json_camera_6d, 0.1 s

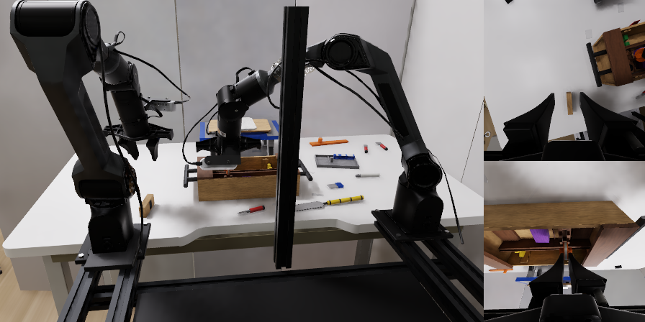R -37 4 964, -5 60 80, -99 5 -10, 7. L -239 -16 891, 4 72 69, 99 6 -13, 43. Camera 475, 0 -92 -40
{"right": {"position": [-0.037, 0.004, 0.964], "rotation": [0.097, 0.802, -0.590, -0.994, 0.046, -0.101], "gripper": 0.007}, "left": {"position": [-0.239, -0.016, 0.891], "rotation": [0.138, -0.688, 0.712, 0.989, 0.063, -0.130], "gripper": 0.043}}

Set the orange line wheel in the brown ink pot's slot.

{"right": {"position": [-0.038, 0.007, 0.968], "rotation": [0.099, 0.805, -0.585, -0.994, 0.048, -0.102], "gripper": 0.000}, "left": {"position": [-0.239, -0.016, 0.891], "rotation": [0.136, -0.688, 0.712, 0.990, 0.062, -0.129], "gripper": 0.043}}
